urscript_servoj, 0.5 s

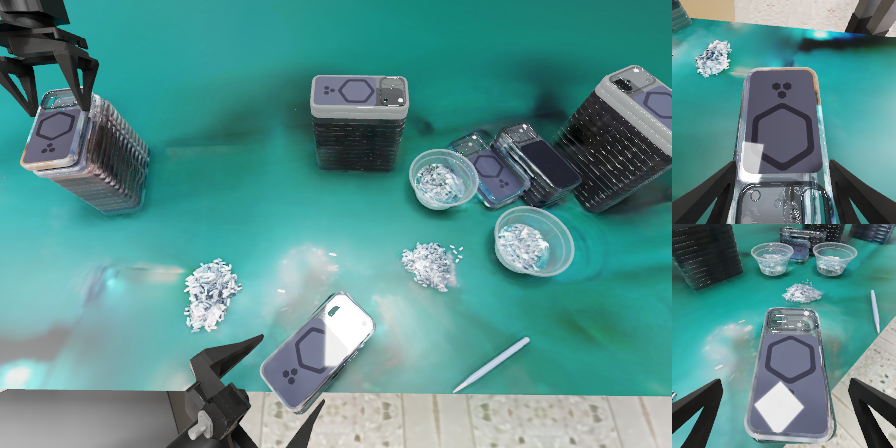R joints -17 2 17 -70 -7 4 23, 554 -71 102, 84 30 -45, 33 -94 0, 98. L joints 72 -49 -111 46 -24 -49 80, 412 406 165, -25 -69 -68, -94 33 0, 70. Camera 606 -110 512, 20 40 -90, 89 -46 -1
servoj([-0.3008, 0.0316, 0.2978, -1.2228, -0.1165, 0.0688, 0.4043]) # right
rq_move(5) # right
servoj([1.2487, -0.8478, -1.9320, 0.7970, -0.4250, -0.8628, 1.3956]) # left
rq_move(77) # left

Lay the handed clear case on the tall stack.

servoj([-0.3139, 0.0364, 0.2971, -1.1907, -0.1142, 0.0722, 0.3760]) # right
rq_move(1) # right
servoj([1.2514, -0.8451, -1.9313, 0.8006, -0.4218, -0.8625, 1.3781]) # left
rq_move(90) # left
